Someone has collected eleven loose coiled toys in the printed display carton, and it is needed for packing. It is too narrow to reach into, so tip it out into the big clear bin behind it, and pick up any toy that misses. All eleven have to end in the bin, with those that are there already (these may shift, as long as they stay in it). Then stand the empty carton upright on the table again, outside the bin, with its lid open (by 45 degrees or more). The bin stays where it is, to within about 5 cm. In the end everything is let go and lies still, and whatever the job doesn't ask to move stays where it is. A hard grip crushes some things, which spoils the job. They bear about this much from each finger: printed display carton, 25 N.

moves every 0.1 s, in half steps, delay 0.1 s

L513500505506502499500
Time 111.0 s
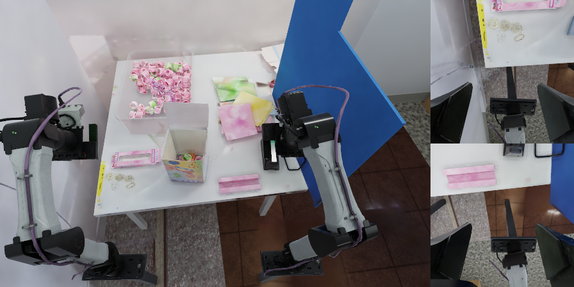C558 R552674349501590544600498503087 L398673347496589546600501506087

L529500508513504499500
L554498516527510500494
L575484523541512499494
L584470529554512497491
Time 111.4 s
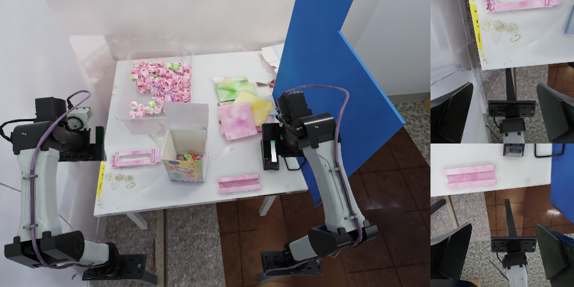C558 R552674349501590544600498503087 L403677348499588547600501501083

L582464538558510496495
L580466544559508494492
L581466550559506494495
L567464547553504493495
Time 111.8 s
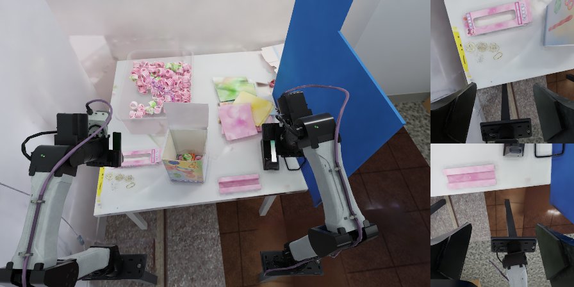C558 R552674349501590544600498503087 L420678350507575566599501489072

L552458544549500492500
L525456536538496494500
L511458525528494494500
L502462517522494494500
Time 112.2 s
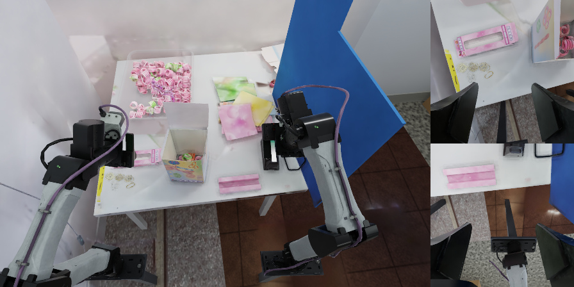C558 R552674349501590544600498503087 L426677354509566574599501486071

L502468511517494496500
L503470507515496495500
L503472503513498495500
L502476502511498496500
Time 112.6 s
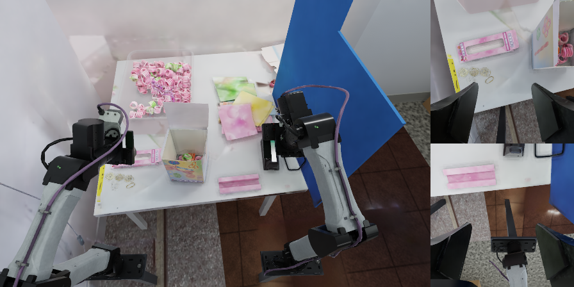C558 R552674349501590544600498503087 L426675355508563577599501488071

L502484500507498497500
L502494502
hold
hold
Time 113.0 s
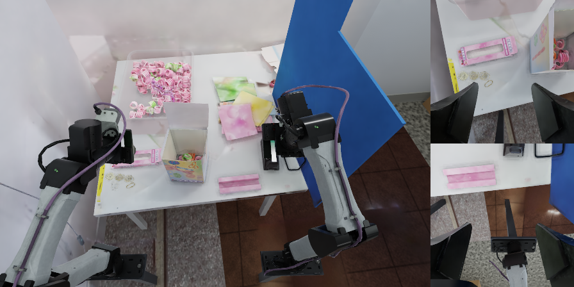C558 R552674349501590544600498503087 L426673356508559580599500489071

hold
L517504506
L533506509498502502500
L575510523494502501493
L604516537491500502493
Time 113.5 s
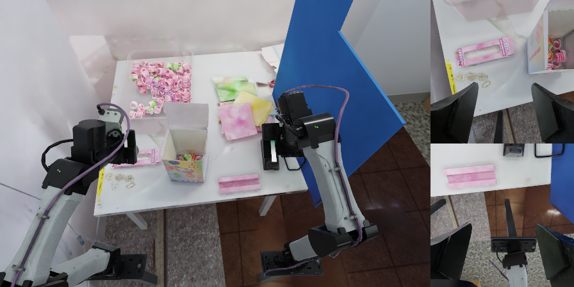C558 R552674349501590544600498503087 L430673355510559580599500487070

L629516549491496502492
L633512549492492500495
L629508549494488501492
L627510546494488501495
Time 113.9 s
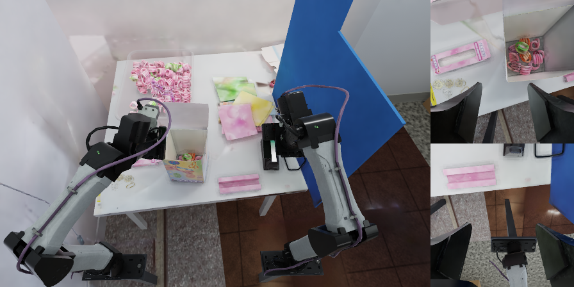C558 R552674349501590544600498503087 L454677362513564576598501482060

L619524534489488504500
L611540524485488505500
L601550514480488508500
L594556508479490510500
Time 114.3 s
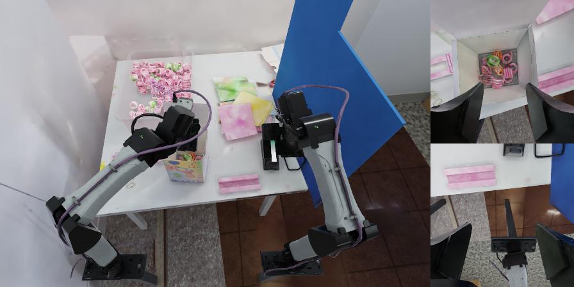C558 R552674349501590544600498503087 L477678368514565575599498483056

L567550500481492510500
L540544496483492513500
L508534493487492513500
L491524494489494512500
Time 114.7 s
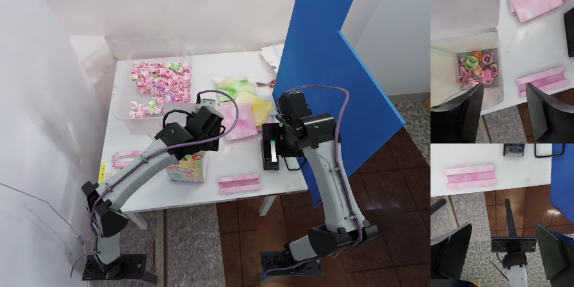C558 R552674349501590544600498503087 L492683370513569571599497485056

L483524492491496512500
L485524493491496512500
L487522495491498512500
L487522495491498512500
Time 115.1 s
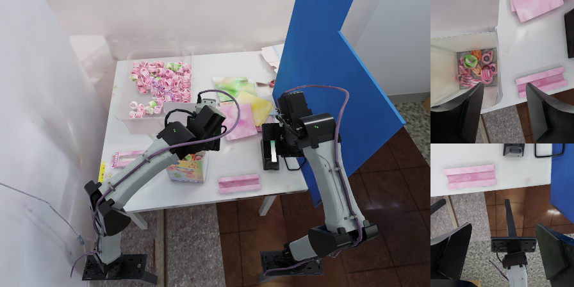C558 R552674349501590544600498503087 L492683370511570571599498486056

L489520495494498511500
L491520496494498509500
L494512499497500505500
L498506500
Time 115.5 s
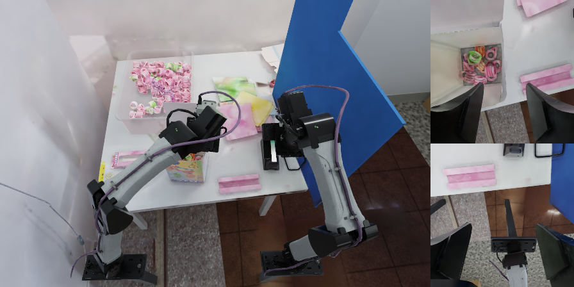C558 R552674349501590544600498503087 L490686369508572569599502487056

hold
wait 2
L501514504500500500495
L501530506500500500495
L502560511500500500489
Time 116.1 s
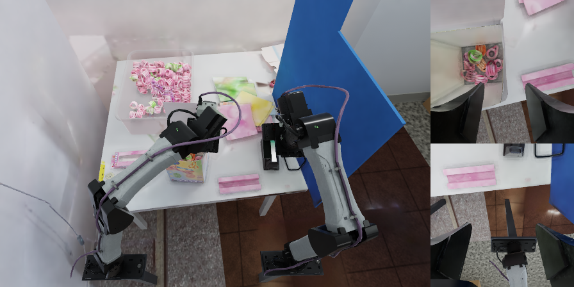C558 R552674349501590544600498503087 L490687369507573568599503487053

L504580517502500498492
L506570522506500493489
L511546525511500488494
L515514526514500485494
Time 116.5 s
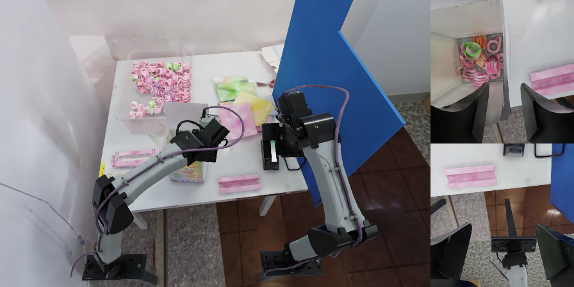C558 R552674349501590544600498503087 L489704368502577564599508487040

L511496525514500483500
L506486518511500486500
L502482511508502490500
L499478506506502491494
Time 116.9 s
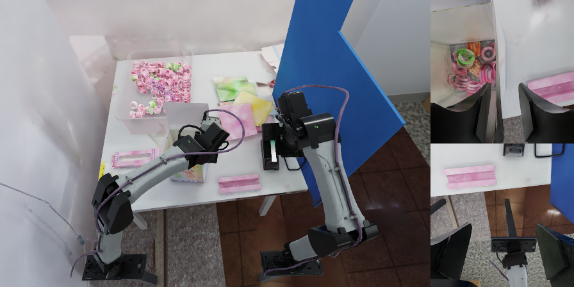C558 R552674349501590544600498503087 L491708371504575567599506488037

L497478503506502491494
L497478503506502491489
L497478503506502491489
L498478502504502493489
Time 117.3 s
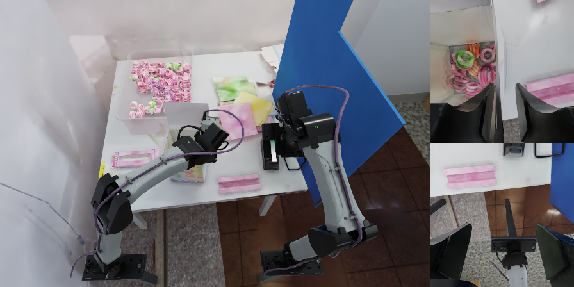C558 R552674349501590544600498503087 L491708371505574567599505488026

L502480500503502495489
L502484500503502497489
L502490500501502496491
L504494501500502498495
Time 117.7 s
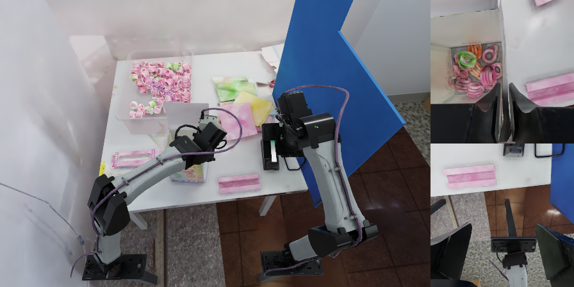C558 R552674349501590544600498503087 L490706372506573568599503488009

L504496499
L506498499
L504498499
L504498499
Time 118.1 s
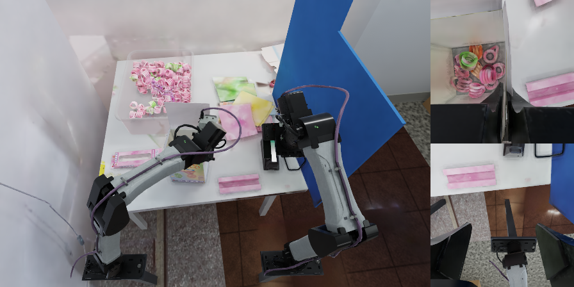C558 R552674349501590544600498503087 L490706372507573568599503488003

L504498501500500498496
hold
hold
hold
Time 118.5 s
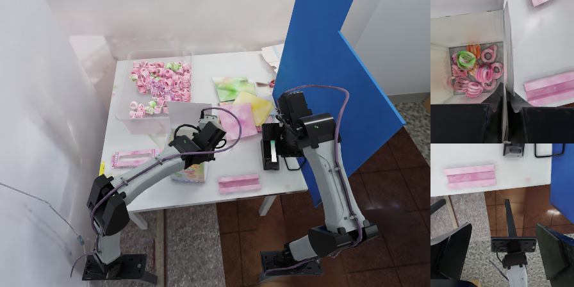C558 R552674349501590544600498503087 L491706372508573568599501487002

hold
L498488502502498500504
L496476501
L495442503501498494500
L495410505500498490500
L494374511503498478500
L486362517502496472500
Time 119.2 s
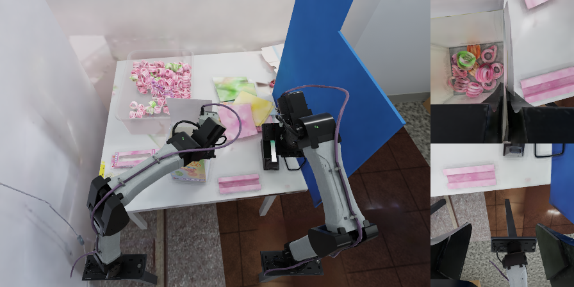C558 R552674349501590544600498503087 L493698372512572568599497485002

L475374519497494465500
L473382519494494460500
L479398522493496456500
L484404525494498452500
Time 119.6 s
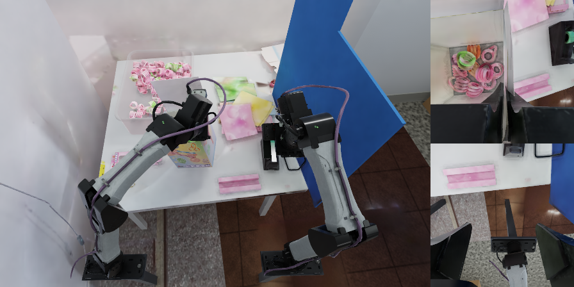C558 R552674349501590544600498503087 L490678377523568570597479488002

L491416533497498450500
L496424538497500448500
L503440533497500456500
L512450529500502463500
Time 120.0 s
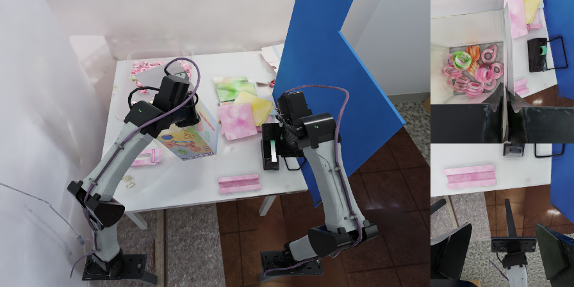C558 R552674349501590544600498503087 L485666382534563570591459492002

L520466521500504473500
L525484516500504482500
L523492517499502485500
L520496519501500488500
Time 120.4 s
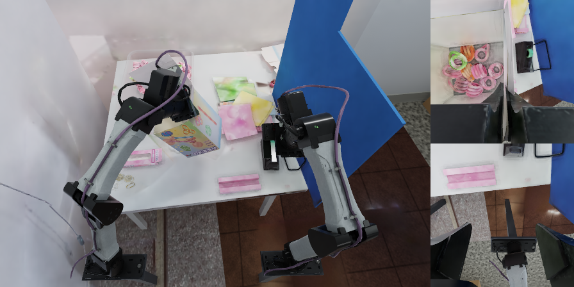C558 R552674349501590544600498503087 L484662383541559569586451492002

L519496518500500490500
L518496520502500490500
L516496520502500490500
L511496517504500493500
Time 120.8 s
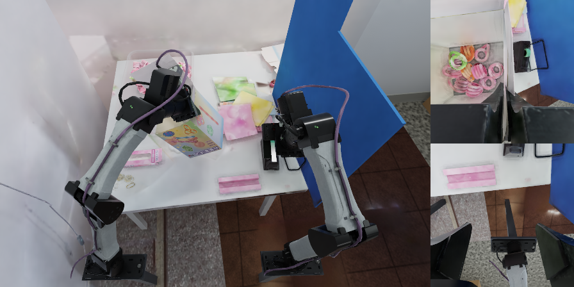C558 R552674349501590544600498503087 L486662384542559569585449492002

L507490514503500495500
L504488509
L503492505
hold
